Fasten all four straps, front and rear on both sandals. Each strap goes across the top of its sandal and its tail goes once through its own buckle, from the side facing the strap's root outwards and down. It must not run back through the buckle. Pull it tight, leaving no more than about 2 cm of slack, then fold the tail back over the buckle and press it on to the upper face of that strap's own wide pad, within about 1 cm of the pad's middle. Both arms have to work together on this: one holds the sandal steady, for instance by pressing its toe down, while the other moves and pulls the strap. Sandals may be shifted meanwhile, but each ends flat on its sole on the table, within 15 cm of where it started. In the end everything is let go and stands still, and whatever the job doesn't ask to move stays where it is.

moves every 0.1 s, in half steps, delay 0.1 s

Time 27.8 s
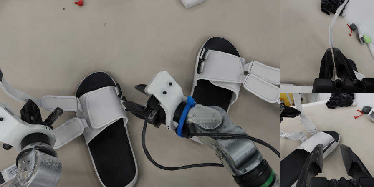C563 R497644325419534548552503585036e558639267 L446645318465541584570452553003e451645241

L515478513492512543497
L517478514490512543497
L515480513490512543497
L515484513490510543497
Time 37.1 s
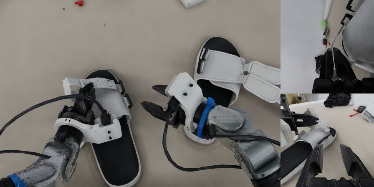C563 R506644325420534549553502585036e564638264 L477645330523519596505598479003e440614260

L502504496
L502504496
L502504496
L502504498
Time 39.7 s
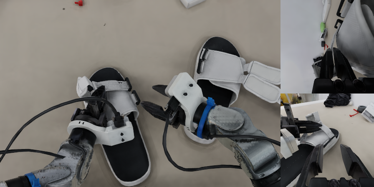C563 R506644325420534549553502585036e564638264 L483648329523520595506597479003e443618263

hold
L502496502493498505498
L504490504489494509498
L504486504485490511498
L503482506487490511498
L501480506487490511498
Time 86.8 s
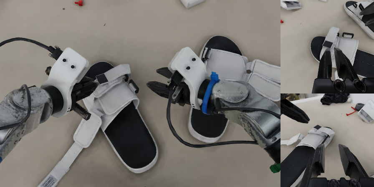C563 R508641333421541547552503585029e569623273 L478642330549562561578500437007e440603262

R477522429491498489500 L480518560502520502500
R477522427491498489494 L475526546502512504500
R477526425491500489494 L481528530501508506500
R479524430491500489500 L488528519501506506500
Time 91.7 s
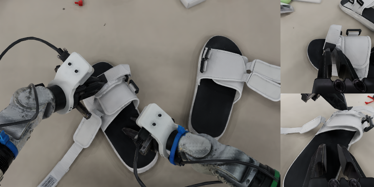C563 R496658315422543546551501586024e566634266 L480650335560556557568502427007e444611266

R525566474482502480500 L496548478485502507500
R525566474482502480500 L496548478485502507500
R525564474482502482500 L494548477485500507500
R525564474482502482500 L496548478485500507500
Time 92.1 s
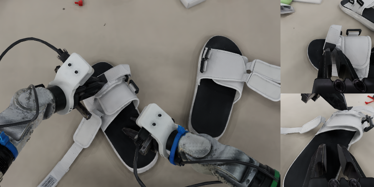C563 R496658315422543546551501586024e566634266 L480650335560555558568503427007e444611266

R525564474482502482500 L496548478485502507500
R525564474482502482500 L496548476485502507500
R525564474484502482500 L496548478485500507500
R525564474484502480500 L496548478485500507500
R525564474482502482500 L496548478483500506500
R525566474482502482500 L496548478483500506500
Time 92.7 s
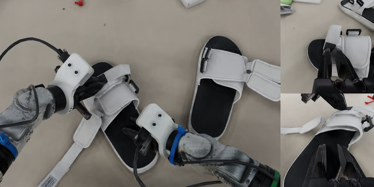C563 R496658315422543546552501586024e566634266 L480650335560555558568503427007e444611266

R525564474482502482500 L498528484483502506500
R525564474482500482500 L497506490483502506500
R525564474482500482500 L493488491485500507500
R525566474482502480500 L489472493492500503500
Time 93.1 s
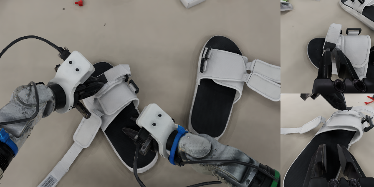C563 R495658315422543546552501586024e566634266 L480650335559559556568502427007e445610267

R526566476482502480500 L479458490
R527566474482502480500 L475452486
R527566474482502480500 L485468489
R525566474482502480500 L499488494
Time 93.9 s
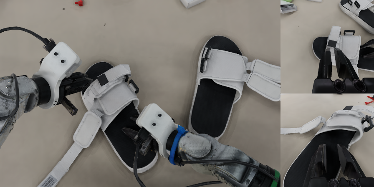C563 R495658315422543546551501586024e566634266 L475642333557562554568501427007e441604264

R525566474482502480500
R527566474482502480500
R525566474482502480500
R522540478482502482500 L483496472505486494510
R520514480482502482500 L465490444511472489510
R522496484485508489500 L465482426517466486516
R519478494494512497500 L483476424520470482512
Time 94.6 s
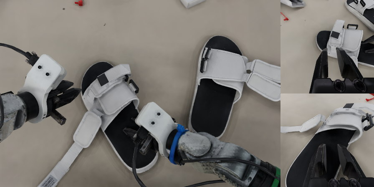C563 R497658315425548545552501585024e567633267 L468642326551559563577501436019e436603256

R517468510505522511509 L498478454515482487506
R516462522512528519509 L512482483509494491500
R519472532516538522505 L512490501
R518476540520542522500
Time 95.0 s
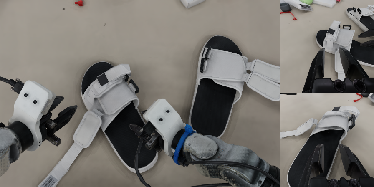C563 R500654316430546555562502578032e568634266 L466640318548551571583500445027e431601245

R513486527515530513500
R509494513507514507500
R506502503
R502506496
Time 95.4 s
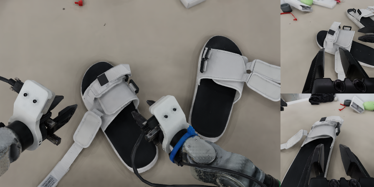C563 R503651321437534570575502566032e567638262 L467639318548550572583500445027e431601245

R500506496
R501506494
R498504496
R498502496
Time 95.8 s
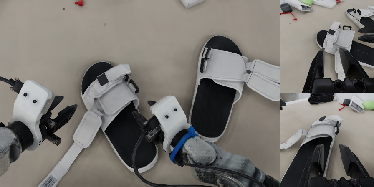C563 R503651321438534570576503565032e567638262 L466639318548550572583500445027e431601245

hold
hold
hold
hold
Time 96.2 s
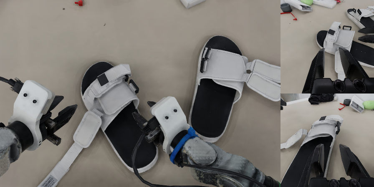C563 R503651321438534570575503566032e566638262 L466639318548550572583500445027e431601245

R493508513
R488516525
R489518529
R489516527500502498500
R490512523
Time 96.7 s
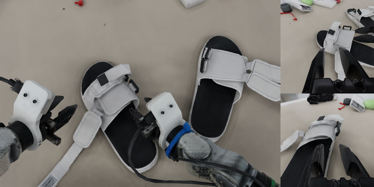C563 R501653324438534571576503565032e564639263 L466639318548550572583500445027e431601245

R490510519
R492508517
R490506515
R489506515
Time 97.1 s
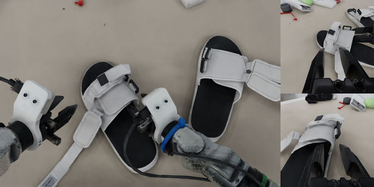C563 R500655328439534571576503564032e561639265 L466639318548550572583500445027e431601245

R489504513
R493502509500500498488
R495500508502500498488
R496500504502498498483
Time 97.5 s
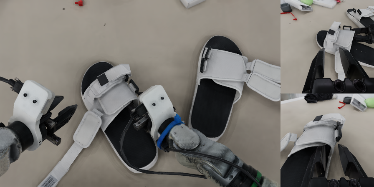C563 R498656329439534571577503564027e559639266 L466639318548550572583500445027e431601245

R496498504502498498489
R496496502500498500495
hold
hold
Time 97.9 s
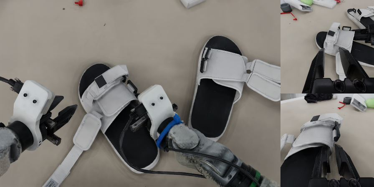C563 R498656330439534571577503564013e559639266 L466639318548550572583500445027e431601245

hold
R498498502500500500488
R498498500500500500488
R500502500500500500493
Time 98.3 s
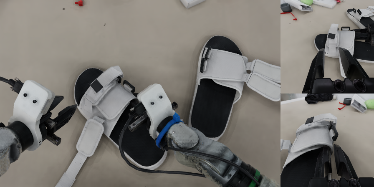C563 R497655330438533571576503565008e558639267 L466639318548550572583500445027e431601245

R504508498498500498494
R504508498498500498494
R504506500
R504506500
R504506500
R504506500
R504506500
R504506500
R504504500
R502504500
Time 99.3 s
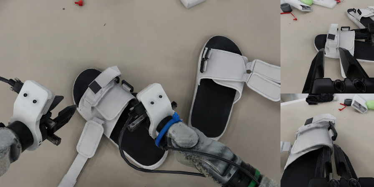C563 R497655330438533571576503565007e558639267 L466639318548550572583500445027e431601245

R502504498
R502504498
hold
R485502489500516498494 L490500499499486494500
R468502479500532498494 L480500496497472488500
R462504474500536498494 L475498494496464482500
R463506472500532498494 L474496496498462480500
R472504477500520498505 L474494496498460480500
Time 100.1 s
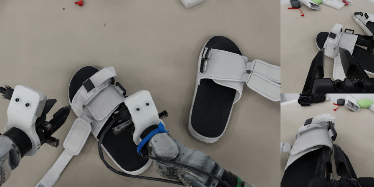C563 R493655327451533581586503551007e552642265 L463640317538549578591493459027e431600243

R483506484498512498500 L474496496498460480500
R489506489498504498514 L474496496496460480500
R493506491498502498507 L472498495496460480500
R491492493502500504514 L473498493496460480500
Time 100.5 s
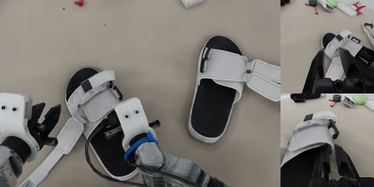C563 R492657325460536584590500543014e547643264 L458640316523547585597482483027e430600240

R486484495503498506510 L471500493498460480500
R492478483503496508512 L471498493498460480500
R495474471503496508507 L471500493496460480500
R504460462503492508500 L478490496500464478500
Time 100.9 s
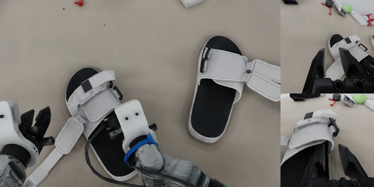C563 R492657324460536584590500543030e548644263 L452643313507549587595470510027e430602238

R510452459503488506500 L481458508512466479500
R510442461503474508500 L487448511518468480500
R515438469501468508500 L495480493511470473500
R514442481501460508500 L499494486509470471500
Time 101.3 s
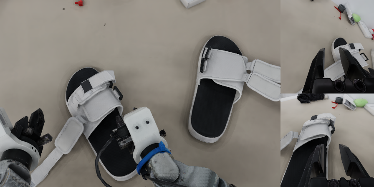C563 R496651318453536580586499551031e555643262 L449642311495548587585456529027e430613234

R513446491501456508500 L502498484509472471500e513556485
R518452502501456510500 L502502482509472471500e518564484
R522454506501456510500 L500500484509472471500
R523454510501456510500 L500496484509472473500
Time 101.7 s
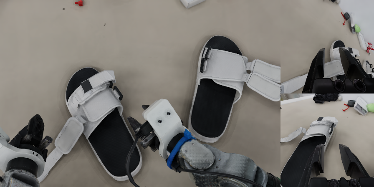C563 R500647317436538567572499569031e566637264 L450644308488548587569441541027e432622231

R527456515501456510500 L502502482509472471500
R513464511503472510500 L504504480507472471500
R503470510505488511500 L506508478507474471500
R495474508507498509500 L506508478507474473500e537552488
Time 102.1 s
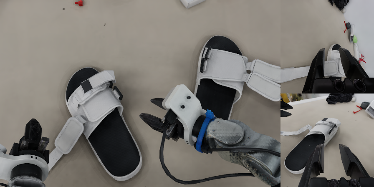C563 R505643318421538548553503585031e573629265 L450645305479547586545426551027e437632230

R497476508507500507500 L506508478507474471500e541552488
R497476508505500507500 L504504478507474473500
R497478508505500507500 L502502478507474473500
R497482506504500504500 L504504480507476473500
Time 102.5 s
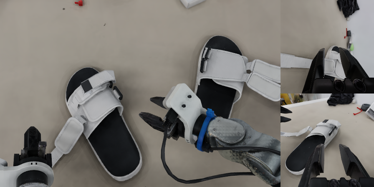C563 R505642318420536547552503585031e573629265 L450647302473548583520418554027e443640229

R499488506 L508506481506478475500
R500494502 L510504485506484480500
L510504485506484482500
L510504483504482478500
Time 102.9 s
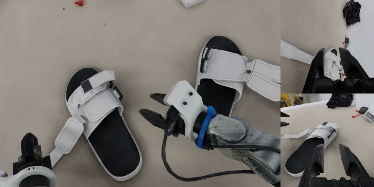C563 R505640319419534548552502585031e573629265 L450648299468550581499415552027e449645228

L511504485504486480500
L511500491503494490500
L510498497
L512498499
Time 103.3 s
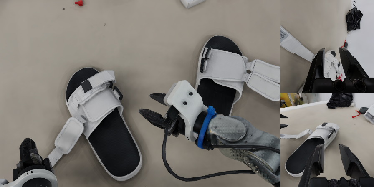C563 R505640319419534548552502585031e573629265 L450649297465552578486415550027e453647229

L514498499
L514498499
L510498499
L506500499
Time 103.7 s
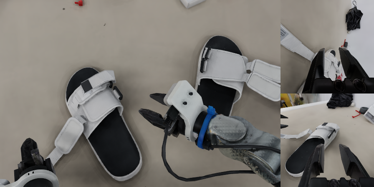C563 R505640319419534548552502585031e573629265 L451649297466552579486415550027e453647229

hold
hold
hold
hold
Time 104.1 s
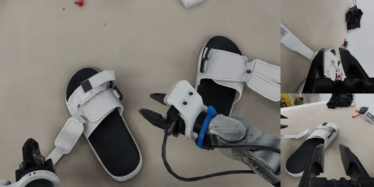C563 R505640319419534548552502585031e574629265 L452649297467552579486415550027e453647229

R512522483497496492485
R525544466491492485485
R531558455488490481492
R521566452488490481491
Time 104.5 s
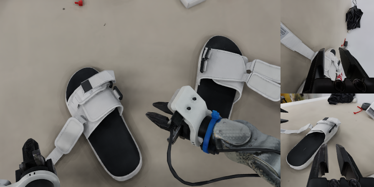C563 R508644316420539545550503586017e576628263 L452649297467552579486415550027e453647228

R515568451492490483492
R510556463493492487500
R497554466497496494500
R485560466
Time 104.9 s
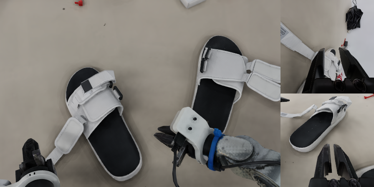C563 R510655309422549539546503589008e578629259 L452649297467552579486415550027e453647228

R473554467
R468538475
R468524481
R468518481
